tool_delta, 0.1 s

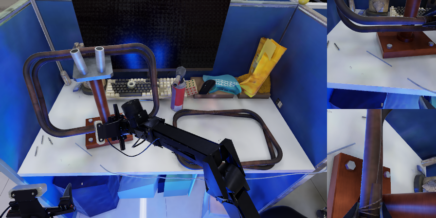R -202 584 460, -81 49 32, -17 -73 67, 19. L -308 581 226, -6 25 97, 100 -5 7, 88. Camera 719, 3 72 70, 100 -4 0

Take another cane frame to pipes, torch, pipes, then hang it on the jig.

R490497512496502498481 L500500500
